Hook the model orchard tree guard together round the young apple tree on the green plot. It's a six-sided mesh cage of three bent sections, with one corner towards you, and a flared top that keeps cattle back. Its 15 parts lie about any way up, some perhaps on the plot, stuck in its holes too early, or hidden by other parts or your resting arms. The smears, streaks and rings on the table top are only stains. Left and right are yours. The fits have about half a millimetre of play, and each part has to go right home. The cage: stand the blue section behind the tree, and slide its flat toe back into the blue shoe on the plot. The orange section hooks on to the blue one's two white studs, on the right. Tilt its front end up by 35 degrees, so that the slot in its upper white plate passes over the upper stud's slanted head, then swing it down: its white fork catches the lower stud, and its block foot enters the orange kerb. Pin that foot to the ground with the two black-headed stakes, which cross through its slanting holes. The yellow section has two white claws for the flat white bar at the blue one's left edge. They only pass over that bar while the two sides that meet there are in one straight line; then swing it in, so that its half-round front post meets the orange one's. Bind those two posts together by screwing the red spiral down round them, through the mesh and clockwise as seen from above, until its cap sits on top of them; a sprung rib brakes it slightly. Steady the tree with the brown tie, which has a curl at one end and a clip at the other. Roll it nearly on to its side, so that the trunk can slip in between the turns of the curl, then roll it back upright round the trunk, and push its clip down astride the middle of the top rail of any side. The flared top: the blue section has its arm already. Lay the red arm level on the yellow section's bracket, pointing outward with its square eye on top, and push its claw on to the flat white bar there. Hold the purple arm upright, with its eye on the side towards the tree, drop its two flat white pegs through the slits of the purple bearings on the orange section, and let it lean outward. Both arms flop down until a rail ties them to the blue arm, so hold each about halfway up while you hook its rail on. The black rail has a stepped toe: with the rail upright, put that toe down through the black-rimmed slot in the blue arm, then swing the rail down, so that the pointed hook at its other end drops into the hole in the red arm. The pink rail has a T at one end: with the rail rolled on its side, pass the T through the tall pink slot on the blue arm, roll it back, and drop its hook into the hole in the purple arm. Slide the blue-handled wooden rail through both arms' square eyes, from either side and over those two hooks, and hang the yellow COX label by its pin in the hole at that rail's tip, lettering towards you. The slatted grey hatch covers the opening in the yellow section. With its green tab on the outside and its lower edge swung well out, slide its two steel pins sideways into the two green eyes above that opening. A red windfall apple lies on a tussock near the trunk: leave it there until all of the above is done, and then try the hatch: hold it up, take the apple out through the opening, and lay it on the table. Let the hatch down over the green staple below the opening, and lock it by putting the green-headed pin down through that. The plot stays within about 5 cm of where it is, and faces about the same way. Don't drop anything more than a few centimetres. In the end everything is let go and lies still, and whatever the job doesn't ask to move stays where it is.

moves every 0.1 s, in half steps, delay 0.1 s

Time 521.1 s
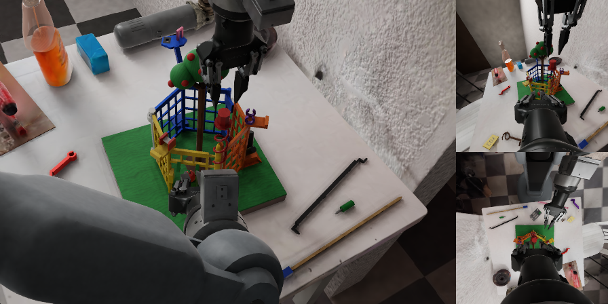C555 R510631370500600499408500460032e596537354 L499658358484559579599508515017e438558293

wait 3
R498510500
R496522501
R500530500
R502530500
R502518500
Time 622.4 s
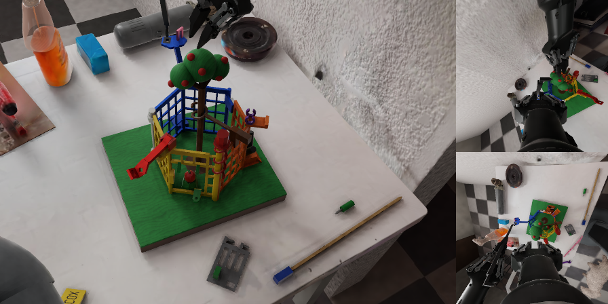C555 R498618389467594510557528423019e602523344 L487615412551580531496538408009e451547299

hold
hold
hold
hold
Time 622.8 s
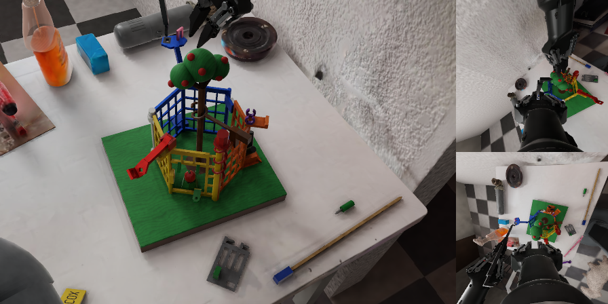C555 R498618390467594510557528423019e602523344 L486615412551580530496538407009e451547300

hold
L500504502498502500492
L501510504
L505510507498504500492
L507508505
L505502505
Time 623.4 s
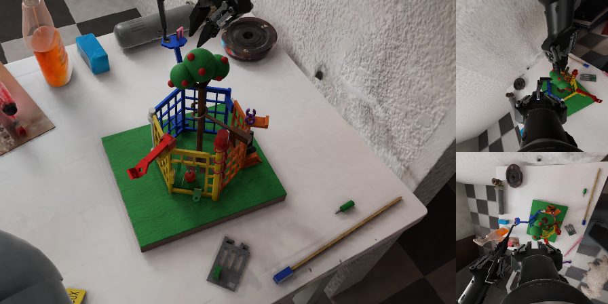C555 R498618390467594510557528423019e602523344 L486617412551581528494536407009e452549301

L502498502
L504498501
L504498501
L504498501
L504498501
L504498501
L504498501
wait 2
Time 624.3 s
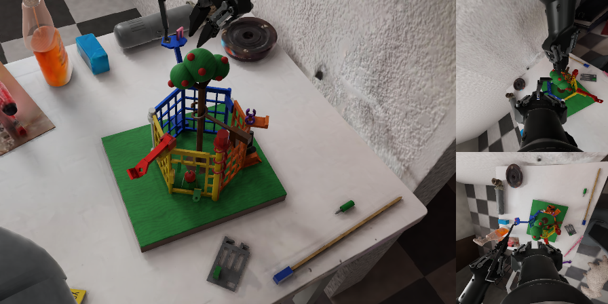C555 R498618390467594510557528423019e602523344 L486617413552581528494536407009e453549302

hold
hold
L498500502
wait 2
L498504498
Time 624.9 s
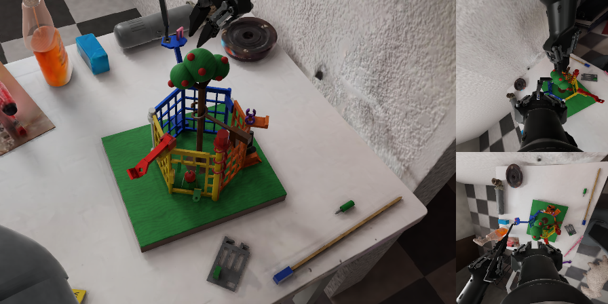C555 R498618390467594510557528423019e602523344 L486616413552581529494537407009e453549302

L500504498
hold
hold
L500502498
L500502498
L500502498
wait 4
L498504500
L500508502
L500512502
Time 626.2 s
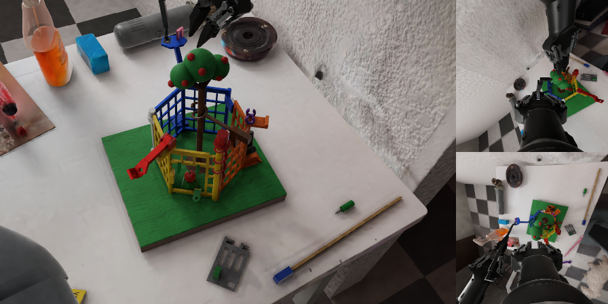C555 R498618390467594510557528423019e602523344 L486617413552581528494537407009e453550302

L498512502
L499510504
L499510504
L500508502
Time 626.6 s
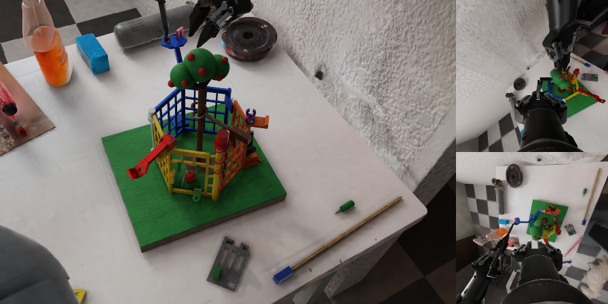C555 R498618390467594510557528423019e602523344 L486618414552581529494537407009e453550303

L500506500
L500504500
hold
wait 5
L500504500
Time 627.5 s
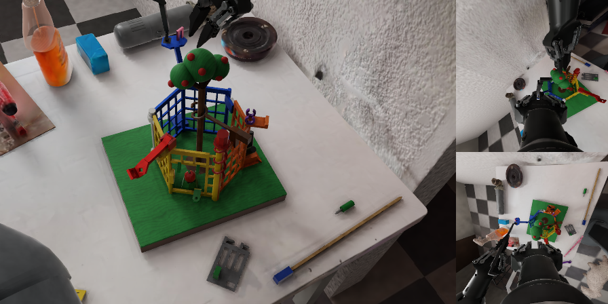C555 R498618390467594510557528423019e602523344 L486619414552581528494537407009e453551303

L500506502
L500508502
L500508502
L500506502
L500508502
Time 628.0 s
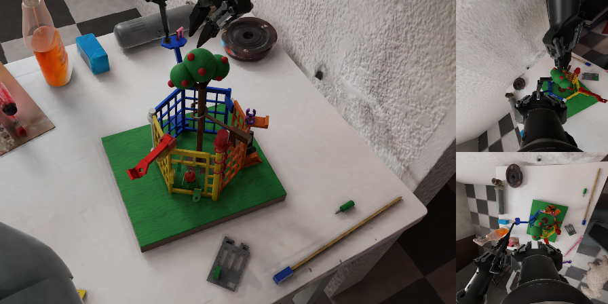C555 R498618390467594510557528423019e602523344 L486621414552581528494537407009e453552303

L500504500
hold
hold
hold
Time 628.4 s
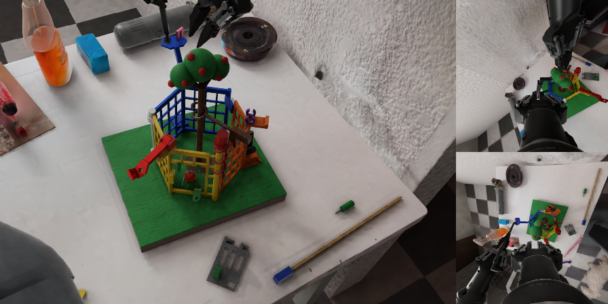C555 R498618390467594510557528423019e603524345 L486621414552581528494537407009e451551301

R501500471487502508480 L499504486514502499492
R502500443472504515481 L499510472528502497492
R505502430465504519488 L501516459529502495492
R505504428464504517500 L507518460530502496492
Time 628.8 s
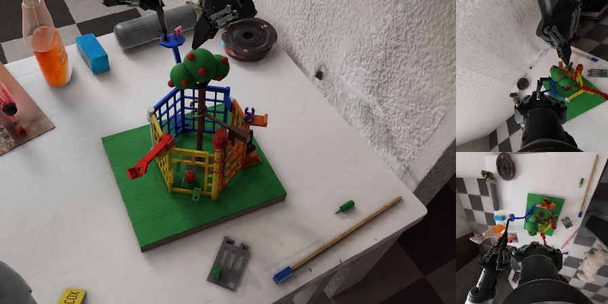C555 R498617381459591496553520417000e609526346 L485623411553574541494551414009e443548292

R505504428464506517500 L507520460530502498492
R505504428464508515500 L507520462530502496492
R505504430464510515500 L506522464530502496492
R503502430464510513500e552548517 L504524467530500496492
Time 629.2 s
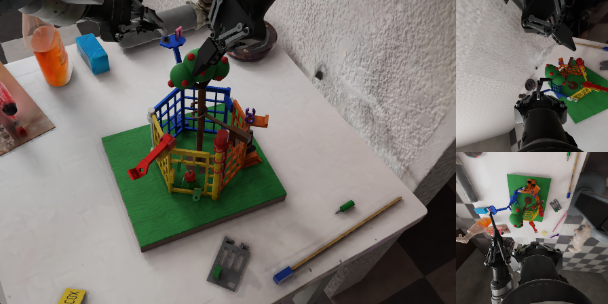C555 R498617367447582476546504411000e619533349 L485627405554562557494570429009e432547279

R505504438463512511500e546550518 L504526469530500496492
R502504445463514511500 L503528471530500496492
R500508457465514509500 L503530473530500496492
R498508466465514509500 L502532475530500496492
